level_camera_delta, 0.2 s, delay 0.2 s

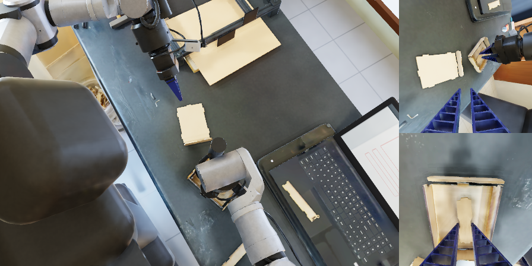R 43 1028 153, 0 100 1, -62 1 -79, 23. L -55 894 383, 41 66 -62, 8 -71 -70, 17. Camera 1043, 0 96 29, 100 0 0

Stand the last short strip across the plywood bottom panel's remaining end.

R501463502509492497495 L503501496500500500499
